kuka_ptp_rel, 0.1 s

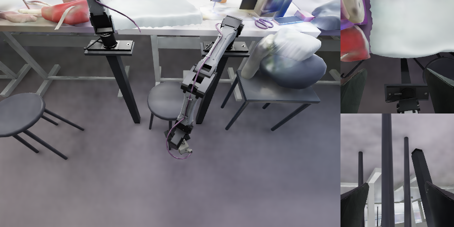R joints 149 198 121 -15 17 -58, -266 -28 319, 18 23 -96, -47 87 12, 83. L joints 10 85 109 -86 5 11, 276 322 1042, 48 0 -88, -3 -100 -1, 87. Camera -660 -14 1171, 54 0 -84, 1 -100 1

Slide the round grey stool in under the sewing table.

R: PTP_REL {A1 -0.08, A2 -0.16, A3 -0.32, A4 0.25, A5 -0.13, A6 -0.04}
R: GRIP(82.2)
